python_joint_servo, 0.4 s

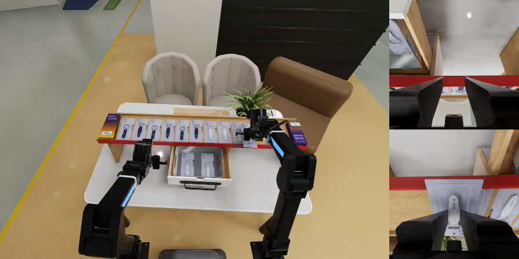R joints 0 113 95 -41 5 4, 497 -266 284, 46 -4 -89, 7 100 -1, 18. L joints -6 81 47 -16 0 -3, 369 228 279, 64 -3 -77, 5 100 1, 31. Camera -116 57 1095, 63 -4 -77, -2 -100 3
right.servo_j([0.008, 1.977, 1.658, -0.721, 0.093, 0.063])
right.gripper.move(0.018)
left.servo_j([-0.108, 1.415, 0.827, -0.286, -0.006, -0.060])
left.gripper.move(0.031)

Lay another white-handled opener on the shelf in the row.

right.servo_j([-0.103, 2.210, 1.941, -0.772, 0.010, -0.050])
right.gripper.move(0.000)
left.gripper.move(0.032)
